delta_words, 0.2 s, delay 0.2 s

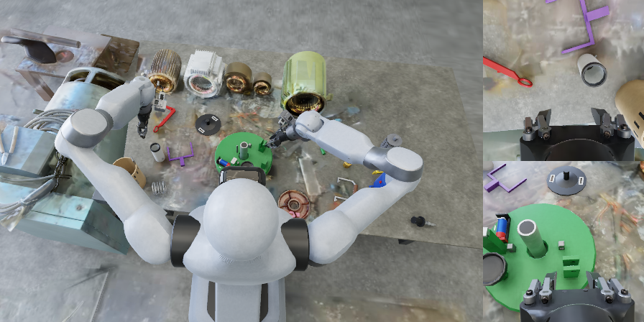R 137 1152 702, -42 87 27, 55 0 84, 47. L -425 1124 735, -24 97 3, -2 2 -100, 64. Camera 1291, 1 89 46, 100 -1 0

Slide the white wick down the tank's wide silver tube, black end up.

R right 0 tipaway 0 open 1 L right 37 down 23 near 47 tipnear 2 ccw 6 tipleft 1 open 1
